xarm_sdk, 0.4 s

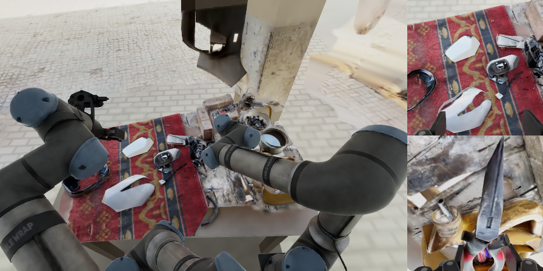R 466 -224 158, -6 -51 -86, 95 -29 10, 50. L 374 335 474, 46 -1 -89, -1 -100 1, 87. Camera -73 33 1000, 65 -3 -76, -5 -100 0
right.set_servo_cartesian([465.9, -223.6, 158.2, 173.0, 30.2, 69.3])
right.set_gripper_position(488)
left.set_servo_cartesian([374.4, 334.9, 473.7, 179.5, -27.5, -0.5])
left.set_gripper_position(844)

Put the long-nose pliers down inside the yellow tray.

right.set_servo_cartesian([399.1, -351.9, 134.4, 171.1, 25.5, 56.8])
right.set_gripper_position(95)
left.set_gripper_position(850)
